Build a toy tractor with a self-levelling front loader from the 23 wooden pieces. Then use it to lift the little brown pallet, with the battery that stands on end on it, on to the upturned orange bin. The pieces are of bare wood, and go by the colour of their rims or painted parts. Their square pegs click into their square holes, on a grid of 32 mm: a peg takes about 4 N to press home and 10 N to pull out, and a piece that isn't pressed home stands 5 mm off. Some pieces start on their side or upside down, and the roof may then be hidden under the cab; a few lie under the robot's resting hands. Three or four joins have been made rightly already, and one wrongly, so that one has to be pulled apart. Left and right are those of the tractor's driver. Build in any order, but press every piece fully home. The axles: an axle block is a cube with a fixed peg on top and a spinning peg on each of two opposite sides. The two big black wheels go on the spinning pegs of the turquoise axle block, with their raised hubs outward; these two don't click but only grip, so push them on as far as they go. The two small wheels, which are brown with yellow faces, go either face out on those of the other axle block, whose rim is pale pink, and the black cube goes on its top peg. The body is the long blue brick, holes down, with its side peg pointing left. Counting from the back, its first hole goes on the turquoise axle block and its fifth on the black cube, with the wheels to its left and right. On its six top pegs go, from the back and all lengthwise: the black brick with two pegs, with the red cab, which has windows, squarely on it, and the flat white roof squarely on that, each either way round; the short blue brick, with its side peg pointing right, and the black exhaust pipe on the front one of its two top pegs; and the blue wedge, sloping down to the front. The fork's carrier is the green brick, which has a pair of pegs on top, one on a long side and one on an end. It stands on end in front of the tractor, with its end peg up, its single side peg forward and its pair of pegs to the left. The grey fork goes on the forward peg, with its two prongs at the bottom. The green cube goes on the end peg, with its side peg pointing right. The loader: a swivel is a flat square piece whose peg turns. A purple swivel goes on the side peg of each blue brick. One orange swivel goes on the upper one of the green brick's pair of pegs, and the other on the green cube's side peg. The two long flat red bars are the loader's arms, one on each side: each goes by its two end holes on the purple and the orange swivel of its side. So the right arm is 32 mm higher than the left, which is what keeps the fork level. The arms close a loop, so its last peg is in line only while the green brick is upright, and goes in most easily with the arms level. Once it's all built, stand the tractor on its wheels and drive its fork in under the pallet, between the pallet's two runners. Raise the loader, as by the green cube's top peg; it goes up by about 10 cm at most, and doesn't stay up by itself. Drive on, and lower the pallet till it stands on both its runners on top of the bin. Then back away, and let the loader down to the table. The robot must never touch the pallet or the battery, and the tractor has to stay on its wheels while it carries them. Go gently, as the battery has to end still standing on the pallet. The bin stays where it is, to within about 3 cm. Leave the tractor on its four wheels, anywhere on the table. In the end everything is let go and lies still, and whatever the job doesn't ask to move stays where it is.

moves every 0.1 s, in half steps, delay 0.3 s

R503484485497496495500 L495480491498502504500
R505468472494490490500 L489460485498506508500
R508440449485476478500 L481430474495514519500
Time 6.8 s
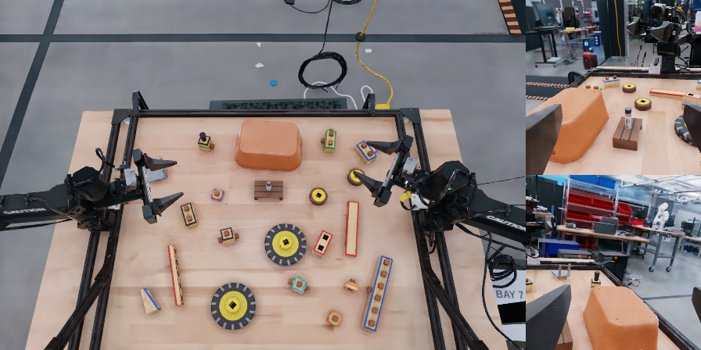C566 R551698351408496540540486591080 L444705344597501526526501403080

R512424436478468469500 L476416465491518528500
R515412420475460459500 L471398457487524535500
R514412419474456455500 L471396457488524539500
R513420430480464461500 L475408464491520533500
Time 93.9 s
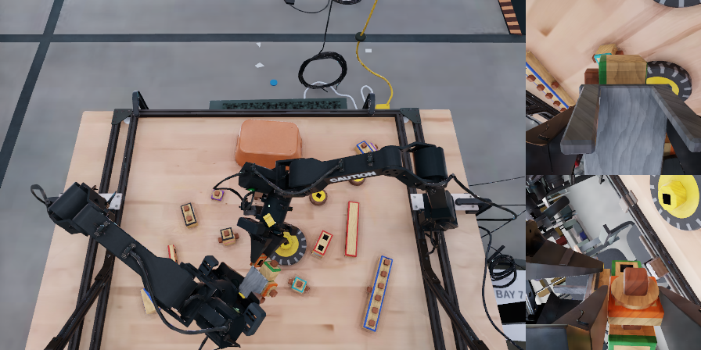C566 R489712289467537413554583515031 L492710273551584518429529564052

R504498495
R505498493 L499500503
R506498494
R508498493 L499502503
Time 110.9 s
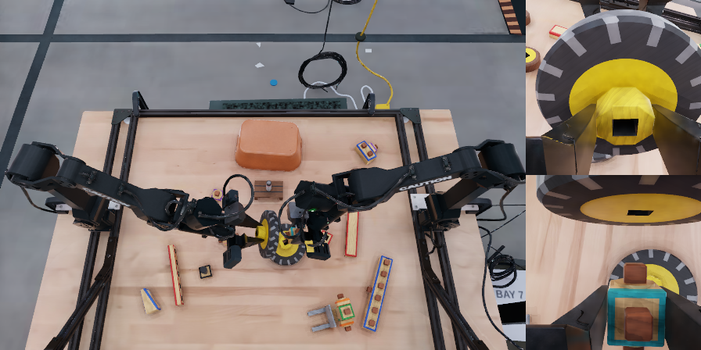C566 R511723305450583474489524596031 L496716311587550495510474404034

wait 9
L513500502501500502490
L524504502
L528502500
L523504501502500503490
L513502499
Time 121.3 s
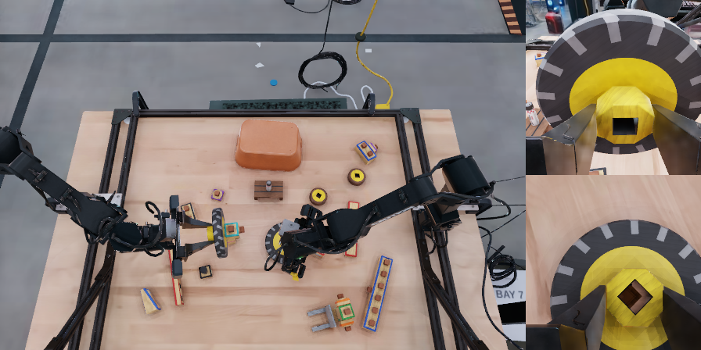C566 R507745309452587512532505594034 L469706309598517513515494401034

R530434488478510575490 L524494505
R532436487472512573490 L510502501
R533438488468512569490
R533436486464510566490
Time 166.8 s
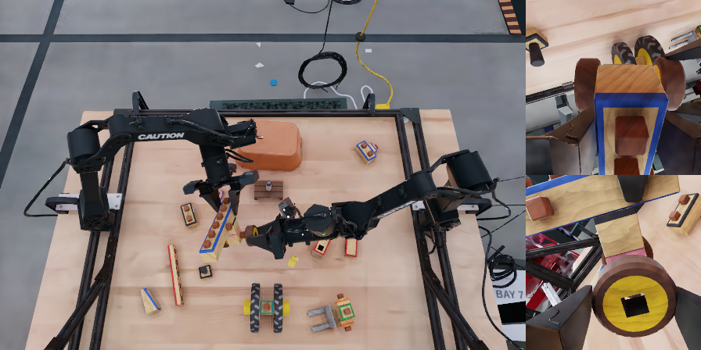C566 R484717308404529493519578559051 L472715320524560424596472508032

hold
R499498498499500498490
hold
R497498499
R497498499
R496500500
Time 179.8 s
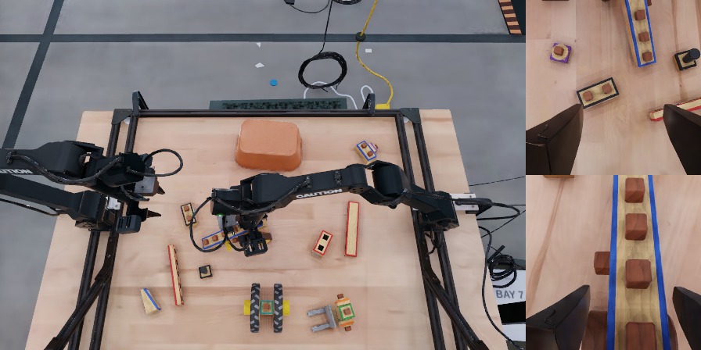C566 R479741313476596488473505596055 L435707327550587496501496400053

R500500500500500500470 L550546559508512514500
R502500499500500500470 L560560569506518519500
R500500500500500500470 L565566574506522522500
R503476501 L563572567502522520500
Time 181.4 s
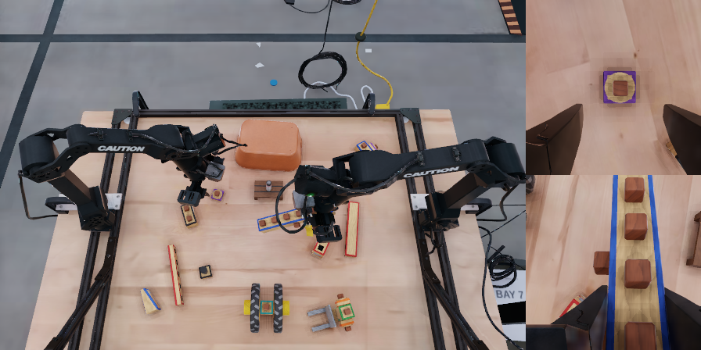C566 R522716317464593490484504599031 L460739352528596490478497403053

R603482508499506507490
R577486507500504504490
R556490505
R527496503
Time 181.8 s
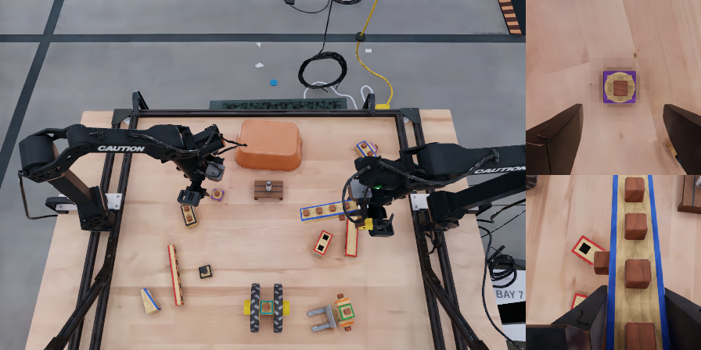C566 R547710319457590492490504599031 L460739352528596490478496403053

R509498500
hold
hold
hold
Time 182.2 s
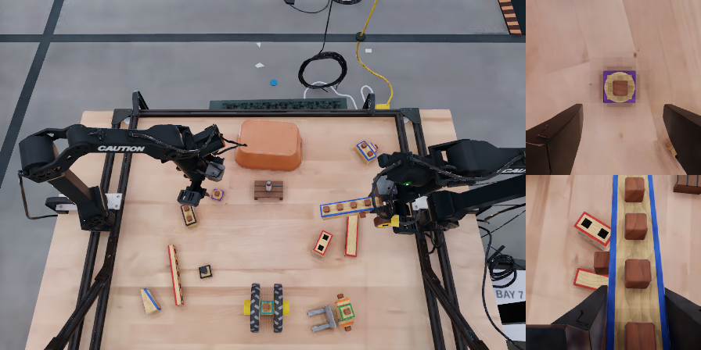C566 R557708320456589492491504599031 L460739352528596490478496403053

L503520498
L508540498
L513558495
L516566496
L514554497
L510538497
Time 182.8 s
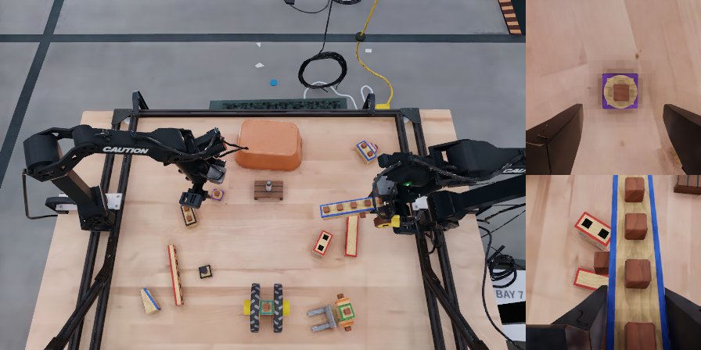C566 R557708320456589492491504599031 L461744351528595490478496403053

L503518498
L501506497
L500502500
hold
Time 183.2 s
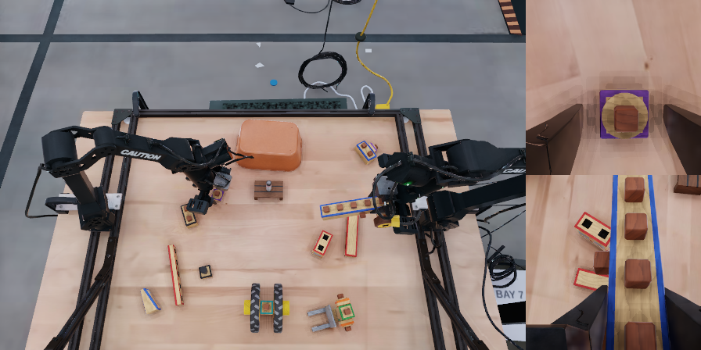C566 R557708320456589492491504599031 L463753350528595490478496403053

R480508502509492500490 L500500500501498502460
R463518503519482496490 L500502500501500502460
R443526505535462492490 L501500502500500500460
R434528505547450490490 L500500500500500500471
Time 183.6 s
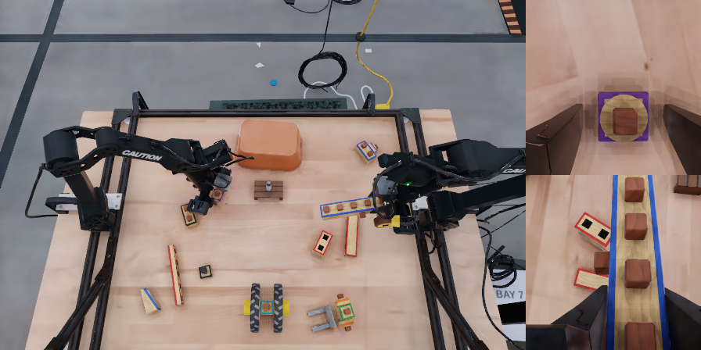C566 R556708320456589492491504599031 L463753350528596490478496403047

R431524507555440487490 L500500500500500500471
R432522506558438485490 L500502500500500500471
R435520507556436482490 L499480498
R435518507556434477490 L498458501
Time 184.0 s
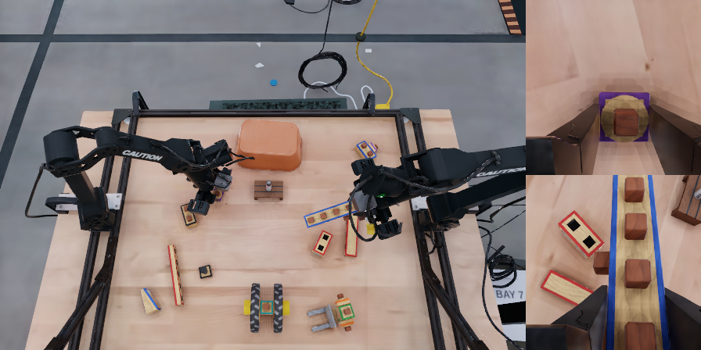C566 R546714321461592503463481591031 L463753350528596490478497402031

R432514506555436476490 L515426487506490483490
R431512507555438476490 L532406475511480466490
R432504506546446476490 L551402460508470445490
R434498505540454477490 L561408454503464432490
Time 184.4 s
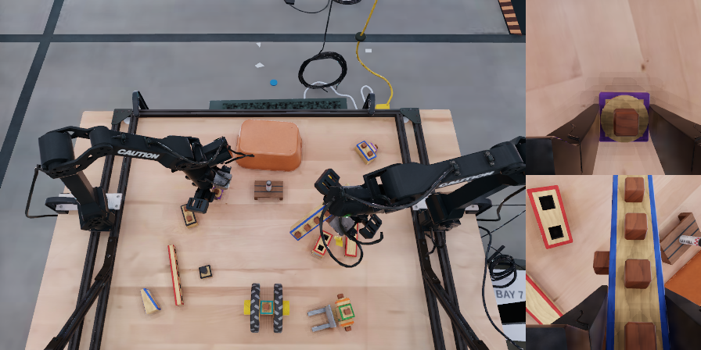C566 R534719323467592522425460553031 L463748350529595491478497402031

R446490503526470485490 L562420451491466427490
R457488501514484492490 L560426452484470427490
R478490501503494498490 L560436457475476427490
R493498499 L563438453468478426490
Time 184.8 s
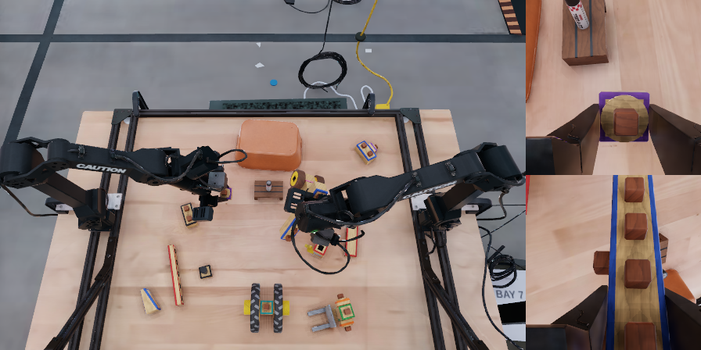C566 R522720325470587538408463510031 L473730343563578505501506400031

L568442454462484432490
L572448452459490436490
L574468465466496448490
L574488476474498462490
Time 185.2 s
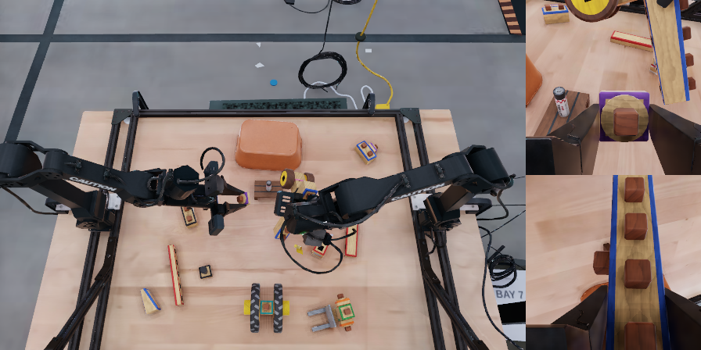C566 R518719325469587540406465505031 L485718333591540509516484403031

L560500489486500480490
L544508493494502494490
L522506499
L507502501
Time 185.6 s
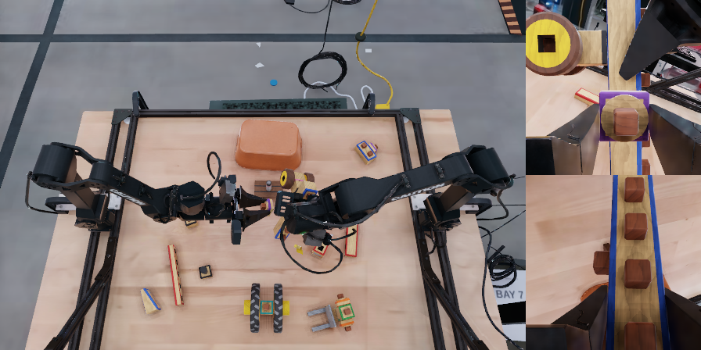C566 R518719325469587540406465505031 L500714327599510507511459409031

hold
hold
hold
L503500498499500503490
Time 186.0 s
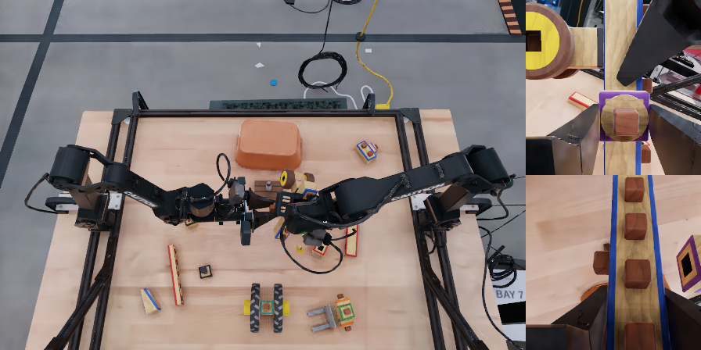C566 R518719325470587540406465505031 L504716327599509507511458410031

L507500496500498504490
L510498497
L511498499
L511500499
L509502500
L509504500
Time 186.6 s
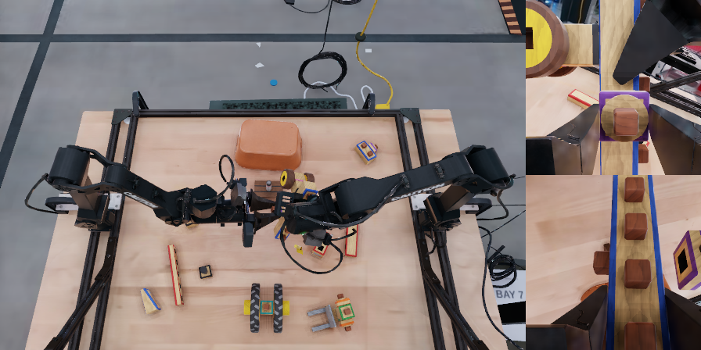C566 R518719325470587540406465505031 L506716326599512508512458410031

L510502501
R498500501 L509502500
R498498501 L508502498
L507502501
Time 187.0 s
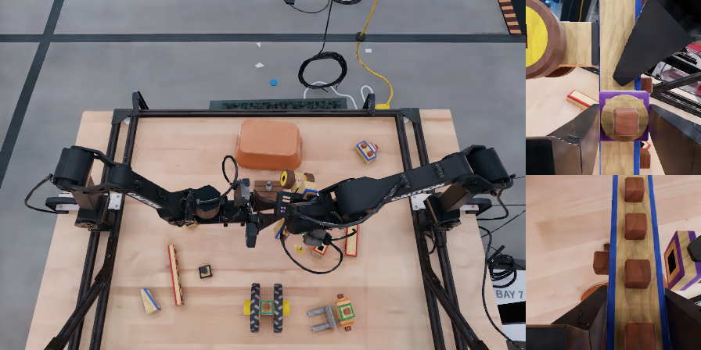C566 R518719325470587540406465505031 L507717326599512508512458410031

R498496501501502502490 L504504500499500503490
R498496501 L507502501
R498500501 L507502501
R498500501 L505500502
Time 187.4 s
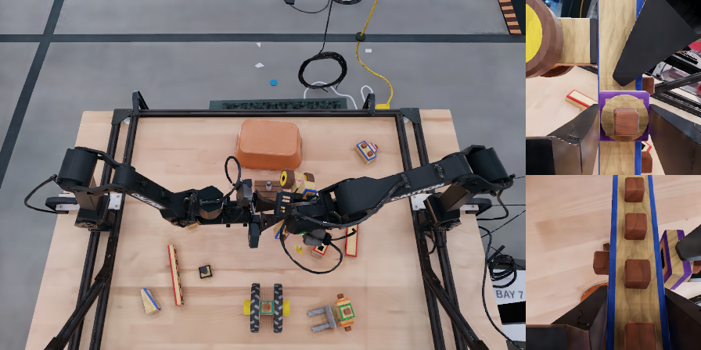C566 R518719325470587540406465505031 L509717326599512508512458410031

R496496500499500503490 L504502500
R493494499 L504500500
R496494500500500504490
R495492498
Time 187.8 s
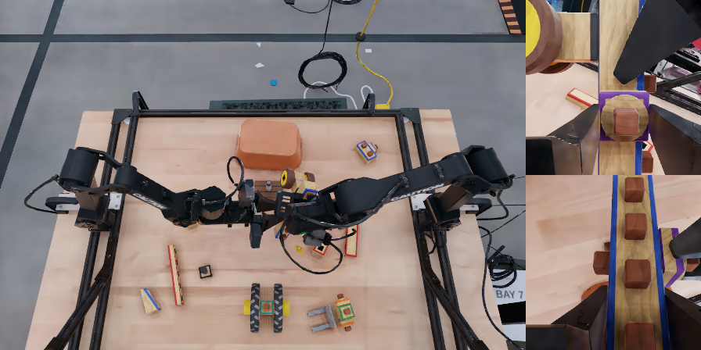C566 R518719326470587540406466505031 L510718326599513508513458410031

R495496498
R496496500
R496496500
R494496501
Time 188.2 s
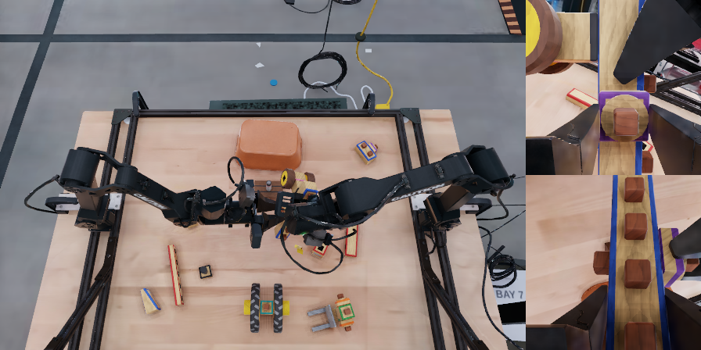C566 R519719326470587540406465504031 L510718326599513508512458410031

R495494498
R495494498
R495496498
R494494501
R496494500
R497498499498500501490
R500502500499500498490 L500496500
R502502499 L498494501
R502502499500500500490
R503504501501500497490 L500496500
R502504499 L499496498501500497490
hold
